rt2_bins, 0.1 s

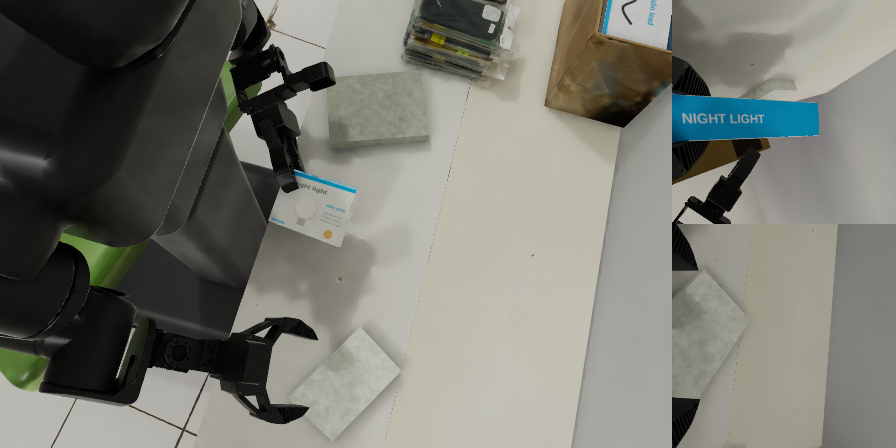R 266 -229 124, 81 13 -58, 15 -99 -1, 94. L 140 57 89, 54 -84 -9, -27 -27 92, 27. Camera 297 -231 969, -8 27 -96, 96 28 0

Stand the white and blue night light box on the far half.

0 128 128 128 128 128 128 0 133 126 131 130 124 125 255
